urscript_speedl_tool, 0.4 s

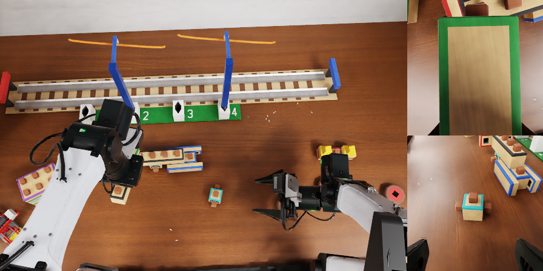R 133 822 172, -93 35 11, 12 0 99, 70. L -183 765 206, 1 100 3, 98 0 -19, 32. Camera 899, 0 93 37, 100 0 0

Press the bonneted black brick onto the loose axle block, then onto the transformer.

speedl(in_tool([0.000, 0.000, 0.000, 0.00, 0.00, 0.00]), a=5) # right
rq_move(62) # right
speedl(in_tool([0.031, 0.075, 0.005, -0.10, 0.03, 0.69]), a=5) # left
rq_move(255) # left
